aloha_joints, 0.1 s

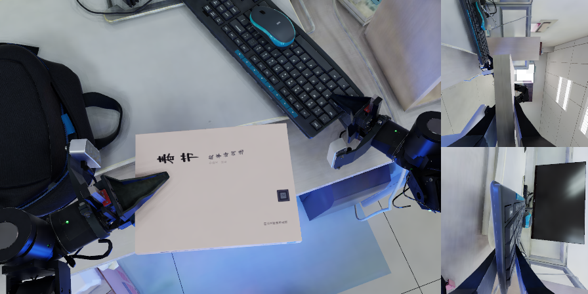R joints -8 113 40 59 -33 -98, 470 -291 83, 89 40 -23, 21 8 97, 25. L joints -11 101 61 40 71 -89, 392 62 255, 15 -99 0, 4 1 100, 19. Camera 234 35 795, 31 -12 -94, -36 -93 0
[-0.188, 1.765, 1.067, 0.692, 1.231, -1.560, 0.22, -0.136, 1.969, 0.697, 1.025, -0.580, -1.705, 0.29]

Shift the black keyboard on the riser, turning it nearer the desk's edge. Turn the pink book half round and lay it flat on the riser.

[-0.189, 1.771, 1.075, 0.725, 1.249, -1.574, 0.00, -0.136, 1.969, 0.697, 1.025, -0.580, -1.705, 0.00]
